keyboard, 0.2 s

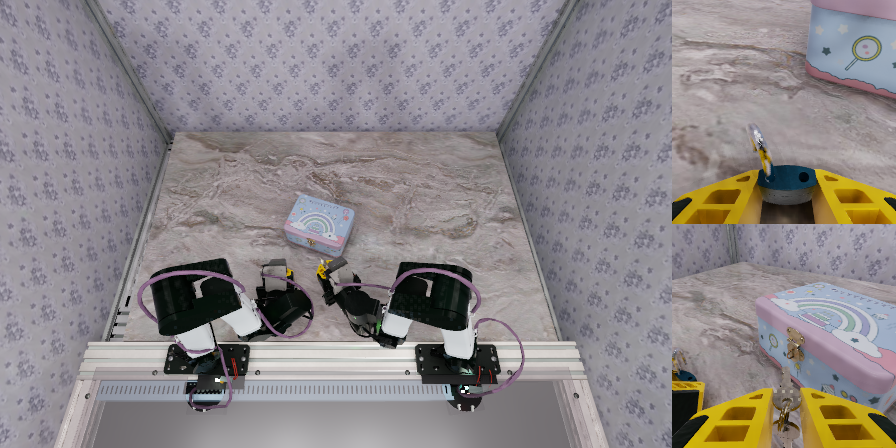R -26 861 376, -52 12 84, 85 -2 53, 13. L -153 932 388, -5 40 92, 100 -2 6, 25. Camera 945, 0 86 50, 100 0 0

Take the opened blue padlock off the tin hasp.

R> x13 L> x10
